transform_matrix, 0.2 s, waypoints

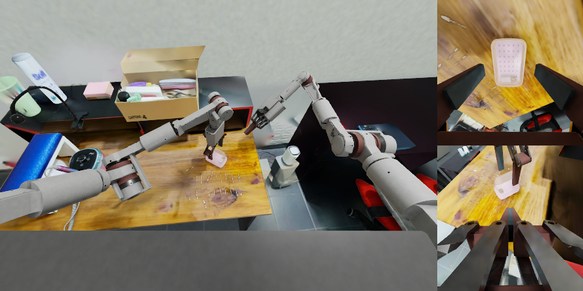R 650 -145 121, -31 63 -71, 90 44 -1, 0. L 570 6 65, 0 -1 -100, 85 -52 0, 78. Base. Head 0 55. Camera 114 -3 765, 58 -1 -82, 0 -100 1
right matrix: -0.302 0.900 -0.314 0.650 0.642 0.436 0.631 -0.145 0.705 -0.011 -0.709 0.121; gripper: 0.000
left matrix: 0.521 0.854 0.002 0.570 0.854 -0.521 -0.005 0.006 -0.003 0.004 -1.000 0.065; gripper: 0.078
base: 0.000 0.000 0.000
head: 0.000 0.957

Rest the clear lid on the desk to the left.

right matrix: -0.300 0.901 -0.314 0.650 0.643 0.434 0.631 -0.145 0.705 -0.013 -0.709 0.120
left matrix: 0.520 0.854 0.002 0.570 0.854 -0.520 -0.004 0.006 -0.002 0.004 -1.000 0.055
base: 0.000 0.001 0.001
